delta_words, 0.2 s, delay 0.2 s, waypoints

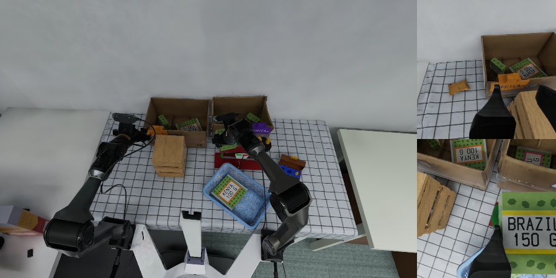R 89 803 513, -11 91 40, 96 0 26, 66. L -267 759 537, 13 57 81, 99 0 -16, 48. Camera 1026, 1 84 54, 100 -2 0

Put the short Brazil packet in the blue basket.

R right 40 up 10 near 80 tipaway 1 close 41 L left 1 tipnear 1 open 1
